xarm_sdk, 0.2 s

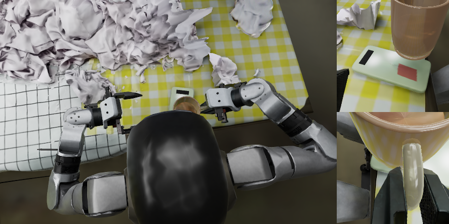R 161 -113 111, 1 73 -68, 100 -3 -2, 10. L 185 61 144, 4 -95 -31, -100 -4 1, 82. Camera 47 11 755, 19 -4 -98, -18 -98 0
right.set_servo_cartesian([161.3, -112.9, 111.3, -178.0, -47.1, 86.7])
right.set_gripper_position(101)
left.set_servo_cartesian([184.8, 61.0, 144.1, 178.1, -72.0, -85.8])
left.set_gripper_position(850)

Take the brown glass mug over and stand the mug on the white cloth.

right.set_servo_cartesian([166.2, -101.8, 112.9, -177.8, -48.1, 86.4])
right.set_gripper_position(0)
left.set_servo_cartesian([183.4, 50.8, 146.2, 179.5, -73.4, -89.7])
